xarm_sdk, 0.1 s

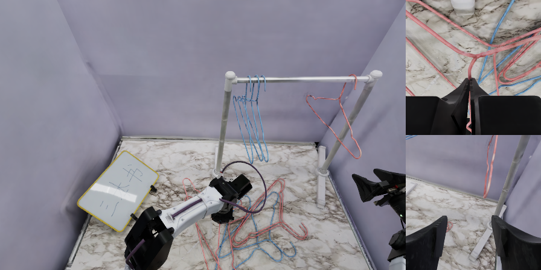R 305 -412 386, 97 22 4, 21 -96 17, 62. L 280 -2 89, 26 0 -97, -9 -100 -2, 3. Camera -47 62 896, 69 1 -72, 3 -100 1
right.set_servo_cartesian([304.8, -412.3, 386.4, 76.5, -79.8, 116.1])
right.set_gripper_position(590)
left.set_servo_cartesian([279.7, -2.2, 89.4, -178.9, -15.0, -5.2])
left.set_gripper_position(33)

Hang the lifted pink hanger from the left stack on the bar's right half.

right.set_servo_cartesian([299.7, -389.3, 374.0, 80.9, -70.8, 118.7])
right.set_gripper_position(596)
left.set_servo_cartesian([272.3, 28.1, 127.6, -177.6, -17.3, -19.1])
left.set_gripper_position(0)
